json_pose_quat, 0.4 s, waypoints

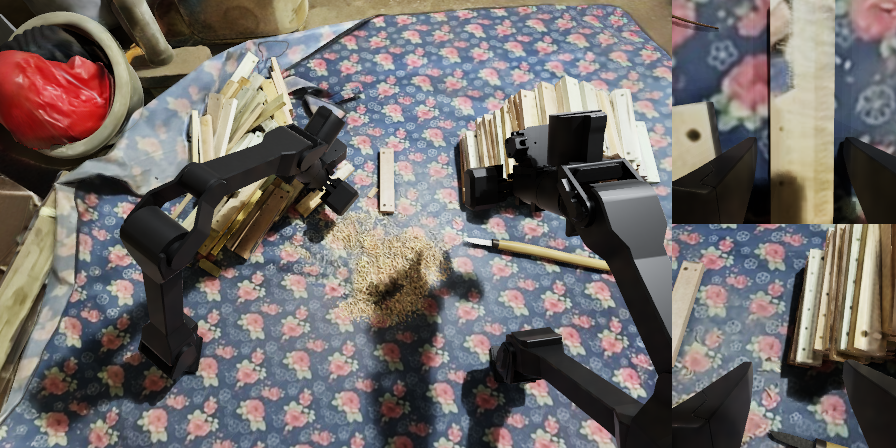R 292 -261 202, 61 11 -79, 17 -99 0, 45. L 362 54 17, 23 -20 -95, -66 -75 0, 44. Camera -40 4 781, 38 3 -93, 3 -100 -1
{"right": {"position": [0.292, -0.261, 0.202], "rotation": [0.028, -0.942, -0.081, -0.326], "gripper": 0.045}, "left": {"position": [0.362, 0.054, 0.017], "rotation": [0.056, 0.924, -0.349, 0.144], "gripper": 0.044}}

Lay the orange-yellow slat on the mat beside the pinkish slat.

{"right": {"position": [0.292, -0.262, 0.202], "rotation": [0.028, -0.942, -0.080, -0.326]}, "left": {"position": [0.361, 0.052, 0.013], "rotation": [0.058, 0.924, -0.350, 0.144], "gripper": 0.000}}
